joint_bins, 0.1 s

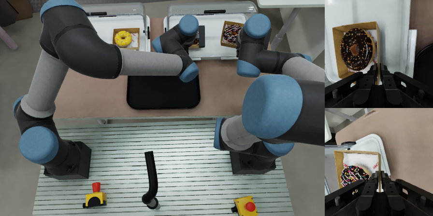R joints -191 -101 141 -157 -92 94, 434 -364 163, 44 -13 -89, -85 24 -46, 7. L joints -242 -50 88 -142 -70 31, 535 -140 53, 41 -4 -91, -91 1 -41, 7. Camera -225 -24 975, 42 1 -91, -2 -100 -2

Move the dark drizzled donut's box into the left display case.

128 128 128 128 128 128 21 128 129 128 127 128 128 21
